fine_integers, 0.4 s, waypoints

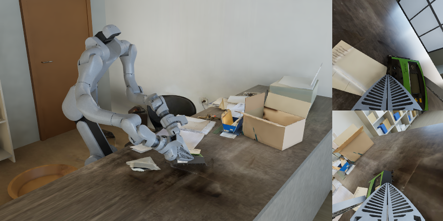R 615 -296 82, 55 61 -57, 33 -79 -52, 0. L 565 -178 45, 65 -32 -69, 31 -72 62, 0. Camera 987 -1664 856, -33 88 -34, 94 35 0
61523,-29581,8159,-23223,-1737,-8878,0,56478,-17774,4475,23775,7133,7767,0

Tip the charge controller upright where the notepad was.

59818,-26540,10363,-23125,-1675,-8622,0,55920,-16847,4362,23743,7065,7747,0
